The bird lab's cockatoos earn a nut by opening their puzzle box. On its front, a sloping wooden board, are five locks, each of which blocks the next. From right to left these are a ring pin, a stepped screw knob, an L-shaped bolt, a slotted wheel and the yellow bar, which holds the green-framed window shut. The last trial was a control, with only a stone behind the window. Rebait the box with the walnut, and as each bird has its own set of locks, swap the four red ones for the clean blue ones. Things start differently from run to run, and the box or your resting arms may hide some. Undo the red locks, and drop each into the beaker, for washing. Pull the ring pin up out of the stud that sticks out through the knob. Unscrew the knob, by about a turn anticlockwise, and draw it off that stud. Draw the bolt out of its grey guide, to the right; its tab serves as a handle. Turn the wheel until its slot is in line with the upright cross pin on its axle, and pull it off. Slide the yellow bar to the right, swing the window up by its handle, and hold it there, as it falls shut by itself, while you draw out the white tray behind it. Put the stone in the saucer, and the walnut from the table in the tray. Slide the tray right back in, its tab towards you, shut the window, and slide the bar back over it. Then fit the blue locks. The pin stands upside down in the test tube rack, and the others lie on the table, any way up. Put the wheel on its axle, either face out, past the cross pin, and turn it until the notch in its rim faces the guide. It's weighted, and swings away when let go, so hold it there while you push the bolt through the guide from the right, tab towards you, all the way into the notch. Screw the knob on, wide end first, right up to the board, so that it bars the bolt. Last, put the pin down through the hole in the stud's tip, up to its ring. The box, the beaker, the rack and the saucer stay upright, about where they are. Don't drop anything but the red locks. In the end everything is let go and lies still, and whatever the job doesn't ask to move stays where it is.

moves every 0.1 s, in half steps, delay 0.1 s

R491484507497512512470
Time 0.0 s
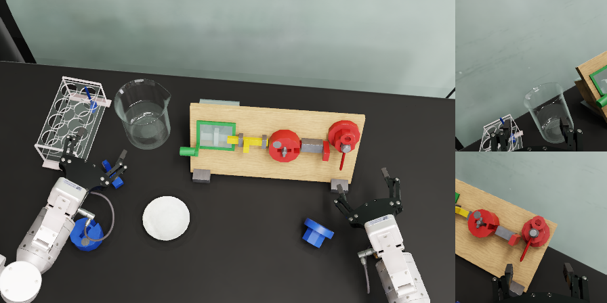C564 R561728343478510597591467524071e589703202 L451720356538504593587534463071e397703221

R482468516497524525470
R464448522496534537479
R463444525495540543495
R464448520498532534500
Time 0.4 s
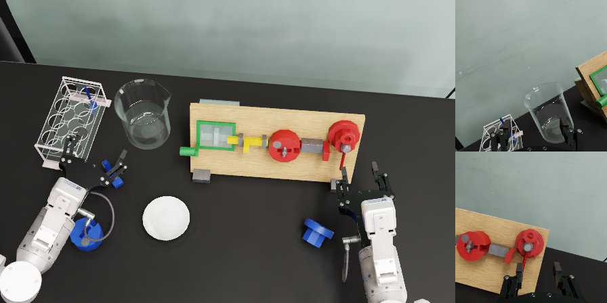C564 R558722346496511599599485505042e582707203 L451720356538504593587534463071e397703221

R474460515499522526500
R489478509500510514500
R495490505
hold
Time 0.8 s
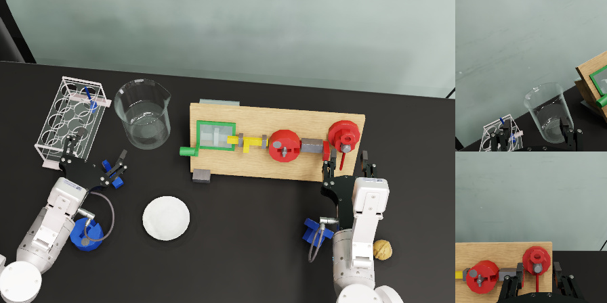C564 R553716349508512599600500492042e571711207 L451720356538504593587534463071e397703221

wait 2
R502502516
R502504530502500500500
R502504532
R499504524
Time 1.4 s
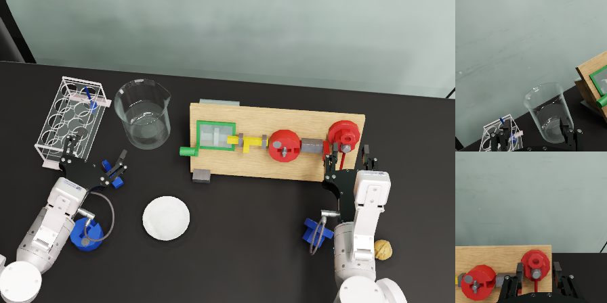C564 R554717352508512599600500492042e571711209 L451720356538504593587534463071e397703221

R498502514502498500500
R497500512
R497502512
R498500514
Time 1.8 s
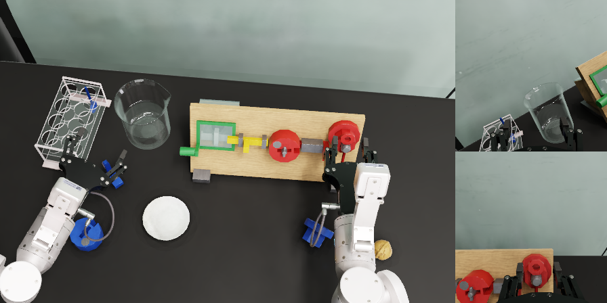C564 R555717356507511599600500493042e570710212 L451720356538504593587534463071e397703221

R498500516
R498502516
R497500510
R497500504500500500469
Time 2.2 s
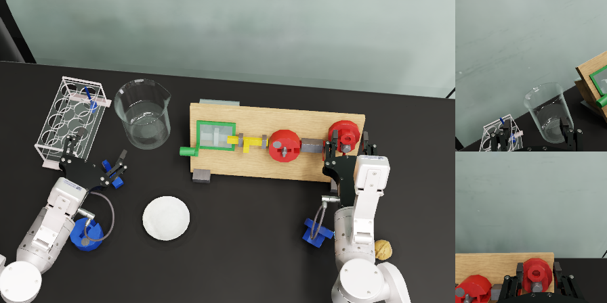C564 R555718359507511599600500493042e569709215 L451720356538504593587534463071e397703221

R496500502500500500469
R496500500500500500479
R500500500500500498490
R500500500500500498490
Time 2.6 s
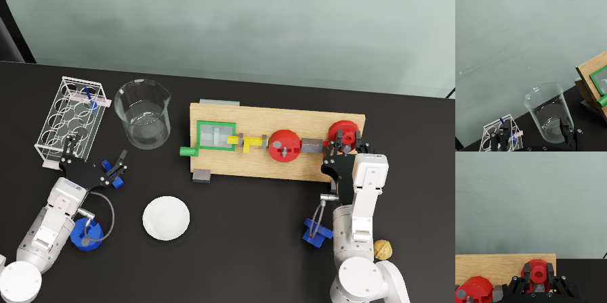C564 R554718359507511599600501493023e569709215 L451720356538504593587534463071e397703221

R500500500500500500490
hold
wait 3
R501478510 L524494479495510493460
R502456518 L549488458492520487460
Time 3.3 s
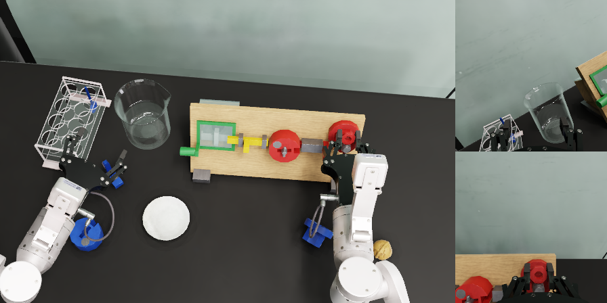C564 R554717359507512599600500493023e569709217 L453719355540504591587531461060e396703220

R503436526 L569482439490528481464
R503432526 L576482430487532479483
R501430524 L580480426485532480493
R497428525502498502490 L580480426485532480500
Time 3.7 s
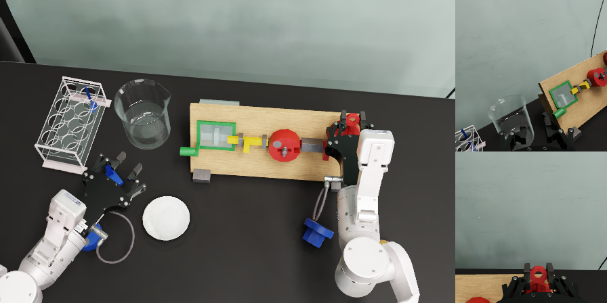C564 R555707364507512599600500493023e570707220 L466716343557504582580517443025e394702217

R466444482507480509490 L582480426487534477500
R434462442510464517490 L580482426487534477500
R427488416506460519490 L580480428487532477500
R427490414506460519490 L582480428487532477500
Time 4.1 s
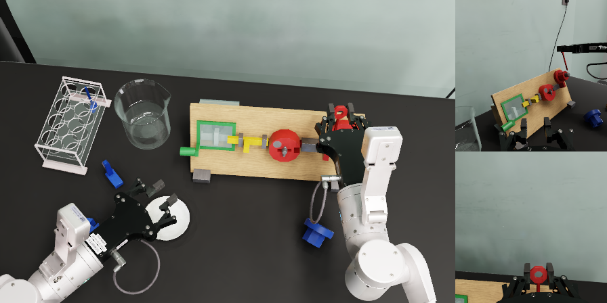C564 R545697358489507599599508511023e573707217 L482711328575501566566498425024e393702215

R425490416509458521490 L565486442488526483500
R424494419509458521490 L549488458490520487500
R417500428509454523490 L526490479497510492500
R409506433509448525490 L509496493
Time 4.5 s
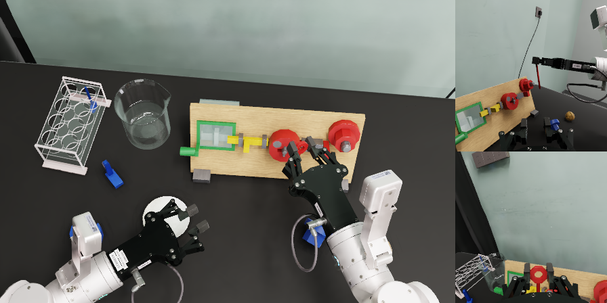C564 R528695341458497590588522542023e578709206 L494709318585496552551485415024e395703216

R407516445509446525490
R404522453509444525490
R417516466507454521490
R437512476506464517490
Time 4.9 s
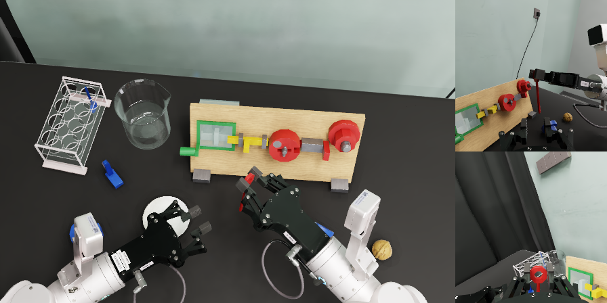C564 R509697330428480567560531574022e577709208 L495708317585495552551485415024e395703216

R467504490503482510490
R490502501
hold
hold
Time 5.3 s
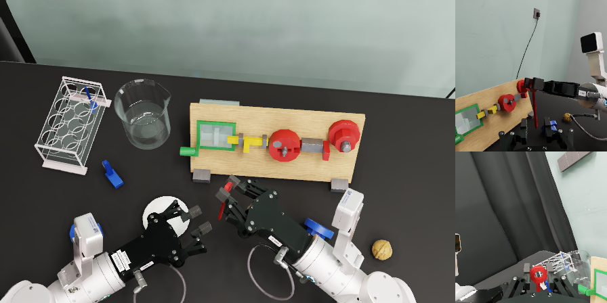C564 R503698327422475557549533581022e574709212 L495708317585495552551485415024e395703216

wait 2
L515500508498498500500
L526500513496498498500
L526496515
L520498516498498498500
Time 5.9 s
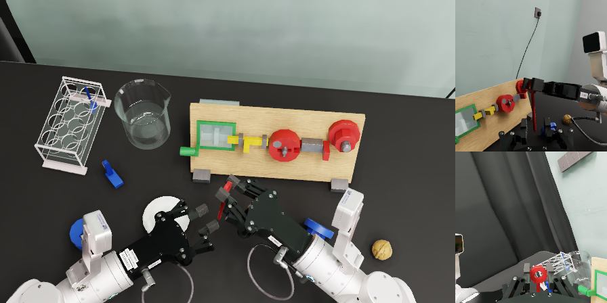C564 R502698327422475557549533581022e574709212 L498708319585495552551483416024e398705217

L511498511
L509498507
L509498511
L511498511
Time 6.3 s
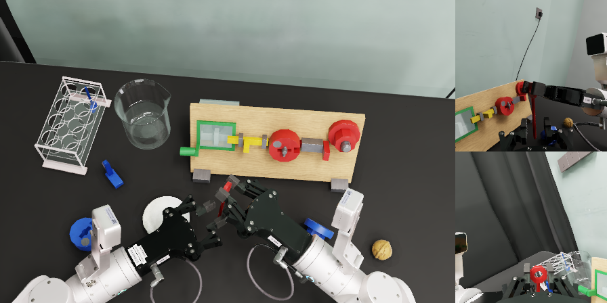C564 R502698327422475557549533581022e574709212 L501708320585495553551483416024e400705218

L511498511
L513498510
L509498509
L503498506500500500476
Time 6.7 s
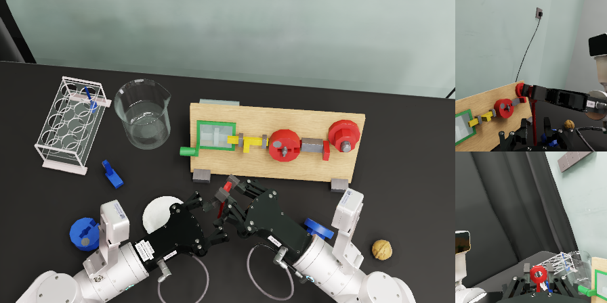C564 R502698327422475557549533581022e574709212 L503708322585495553551483416024e402706220

L498500504500500500476
L500500502500500500487
hold
hold
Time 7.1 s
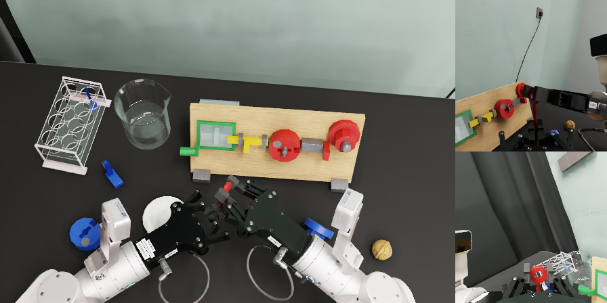C564 R502698327422475557549533581022e574709212 L503708322585495553552483416004e402706220

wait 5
R500500500500500500520
R500500500500500500520
R500500500500500500515
hold
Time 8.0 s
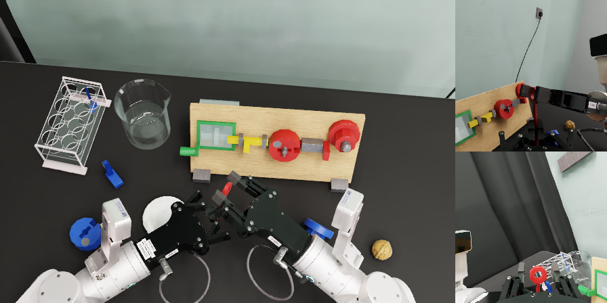C564 R502698327422475557549533581039e574709212 L503708322585495553551483416004e402706221

hold
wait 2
R522508483
R546516466
R564526480485512512506 L475500525500490504498
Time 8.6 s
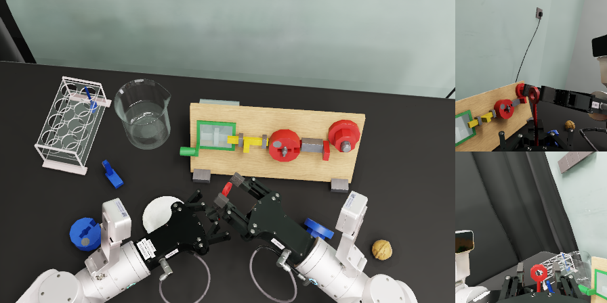C564 R507699324422474557549533581040e575709208 L503708322585495553551483416004e402706221

R567528502472524522506 L450502548503480506498
R560530517461532531500 L430502567505472507498
R560528527456536536500 L425504576505468509498
R556526529456536538500 L425508582503468510498
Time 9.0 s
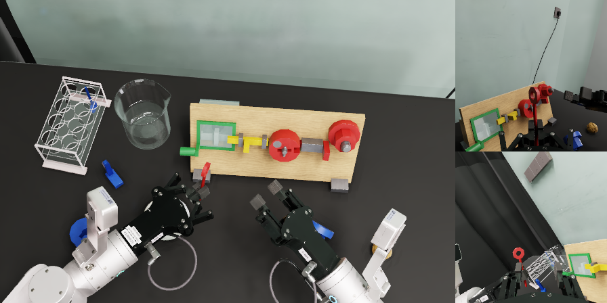C564 R519704327439477576554558561046e575711199 L494708332576497565564486424004e402706221

R558524529456538538500 L432510585503470508498
R558522529456538538500 L438514590505474507498
R558520529456538538500 L445516591505476507498
R558520531458538537500 L447518597503476506498
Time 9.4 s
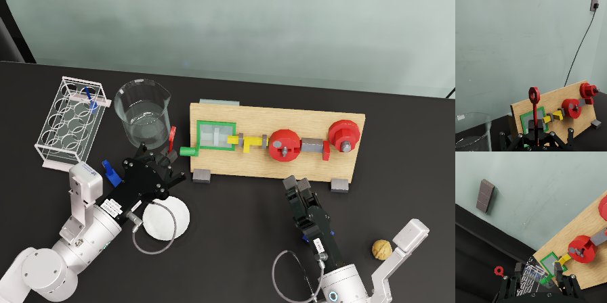C564 R532710334468493595547586522046e564714193 L480711349562500578578493438004e404705225

R556518531458538539500 L451520597503478506498
R558518533458538539500 L451520597505478505498
R559512535458538537500e471498556 L451520597505478505498
R555512536463538543500e486494568 L463516579503482506498
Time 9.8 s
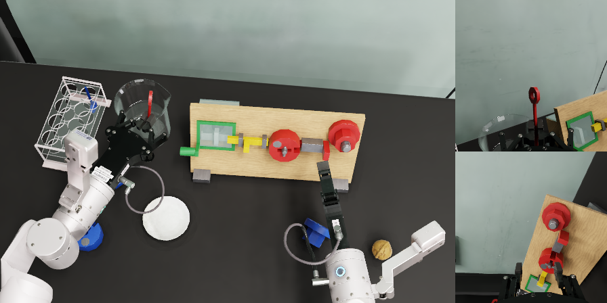C564 R545716341495521598521596480046e551716197 L470715369549500587587498451004e411704235

R545506535469536544500 L471512562500486504498
R528510531479536561500 L486506532500494502498
R516504530493538575500e453486548 L495502511
R507508523500536579500e461488531 L500500502502500500533
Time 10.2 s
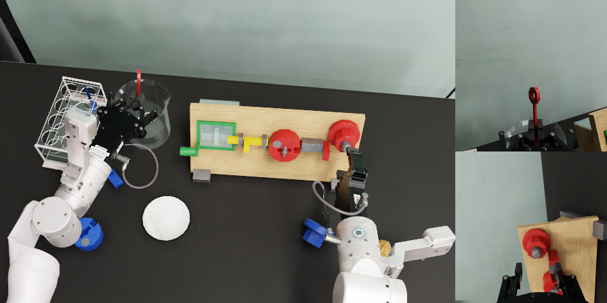C564 R553719347507541591474589462046e544714210 L465717379542500591591500458004e416701243

R506506519505534572500 L500500500502500500533
R502504514505528556500 L502502500500500500525
R499506508503520538500e497496508 L500500500500500500507
R501500506502508518500e510500503 L500500500
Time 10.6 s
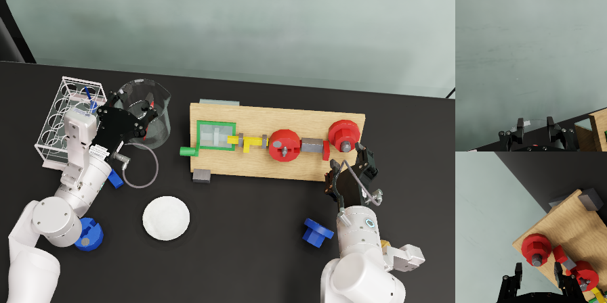C564 R554720351508543590427564476046e537712214 L465717379542500591591500458034e416701243

hold
hold
hold
hold
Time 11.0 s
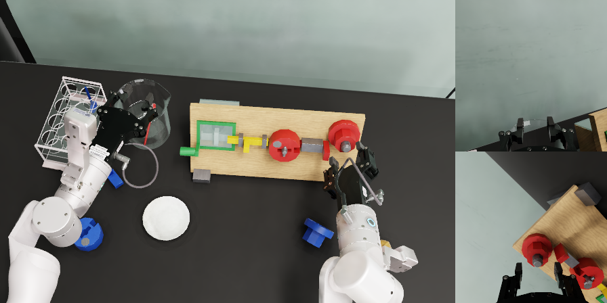C564 R554720351507543590426563476046e538712215 L465717379542500591591500458034e416701243

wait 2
R501506512500500498495
R501510522500498498495
R501510526e537498520
R504508520e546500517
R504506516
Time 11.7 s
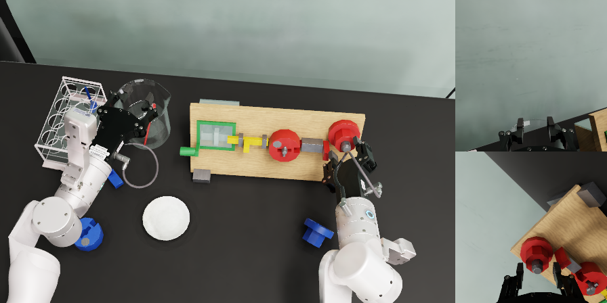C564 R554722355507543590426563476042e541711217 L465717379542500591591500458034e416701243

R500506514
R500504514
R500506514e538496512
R500504514e544496513
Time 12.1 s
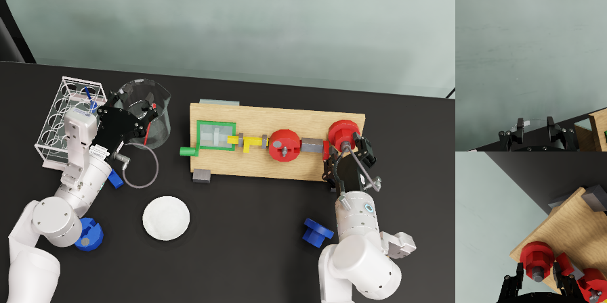C564 R554723358507543590426563476042e545711220 L465717379542500591591500458034e416701243

R503504508
R498500504500498498495
R500500500500500500495
R500500500500500500495
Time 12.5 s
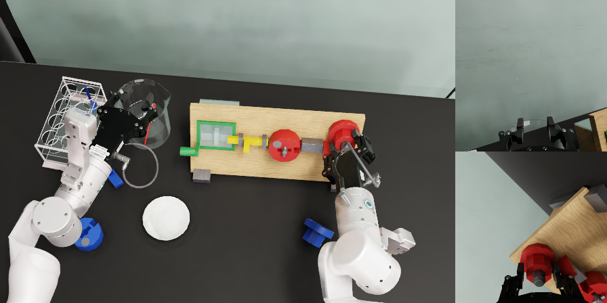C564 R554724359507543590427564475039e550710221 L465717379542500591591500458034e416701243

R500500500500500500495
R500500500500500500495
R500500500500500500495
R500500500500500500495
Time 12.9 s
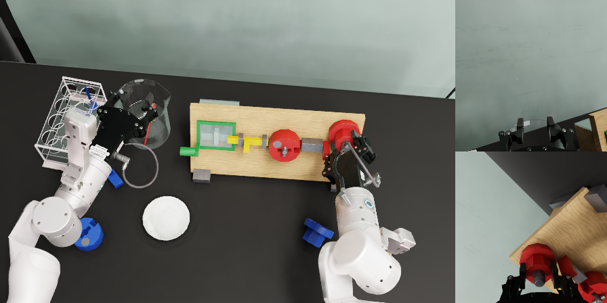C564 R554724359507543590427564475034e550710221 L465717379542500591591500458034e416701243

R500500500500500500495
R500500500500500500495
R500500500500500500509
hold
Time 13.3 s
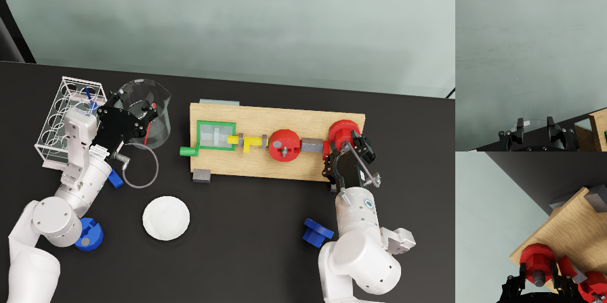C564 R554724359507543590427564475034e551710221 L465717379542500591591500458034e416701243

hold
hold
R500500500498484468500
R500500498494470436500
R500500498495464424500
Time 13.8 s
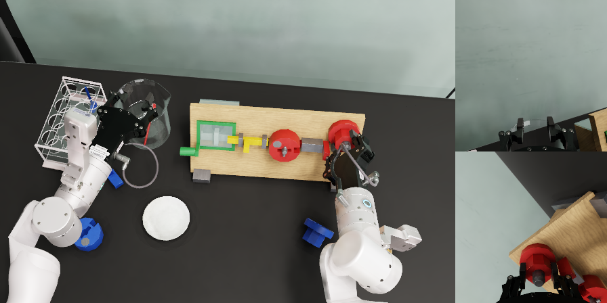C564 R554724359507543590439573470034e554710221 L465717379542500591591500458034e416701243

R500500498495464424500
R500500500495464424500
R500498500495464426500
R500500500495464424500
